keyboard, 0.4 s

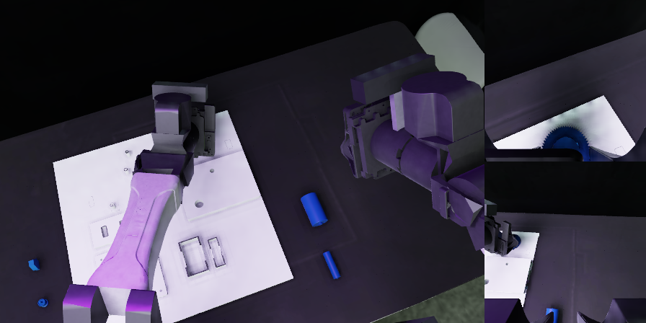R 165 531 270, -31 65 70, 92 0 40, 28. L -107 732 397, 6 63 77, 100 -1 -7, 58. Camera 761, -1 91 42, 100 1 0

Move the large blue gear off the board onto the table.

-
